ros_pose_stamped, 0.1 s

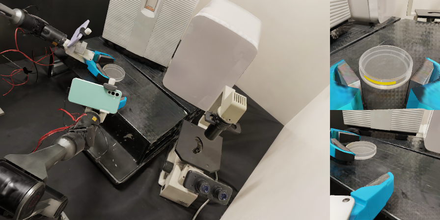R 361 -79 202, 83 49 -25, 50 -86 -3, 121. L 472 31 193, 58 -77 -27, -80 -60 -1, 120. Camera -175 -517 859, 69 27 -67, 61 -72 34
right_pose: {position: {x: 0.3613, y: -0.0788, z: 0.2020}, orientation: {x: -0.766, y: -0.197, z: -0.588, w: 0.171}}
right_gripper: {position: 0.1208}
left_pose: {position: {x: 0.4716, y: 0.0312, z: 0.1934}, orientation: {x: 0.711, y: -0.360, z: 0.541, w: 0.269}}
left_gripper: {position: 0.1204}

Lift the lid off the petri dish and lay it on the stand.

right_pose: {position: {x: 0.3619, y: -0.0793, z: 0.2107}, orientation: {x: -0.760, y: -0.197, z: -0.595, w: 0.171}}
right_gripper: {position: 0.1203}
left_pose: {position: {x: 0.4706, y: 0.0302, z: 0.1929}, orientation: {x: 0.710, y: -0.357, z: 0.542, w: 0.272}}
left_gripper: {position: 0.1198}
